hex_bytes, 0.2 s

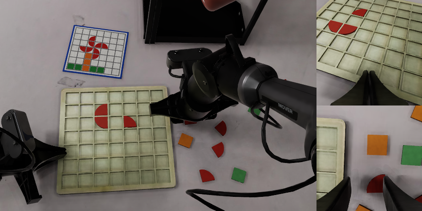R 122 678 333, -4 98 21, 98 0 17, 38. L -121 687 242, 77 55 32, 40 -2 -92, 0. Camera 702, 9 89 45, 100 -10 0

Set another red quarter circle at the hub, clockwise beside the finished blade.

7EB83782180B8007F79E48007FA7FE7FA7F67F7FFF
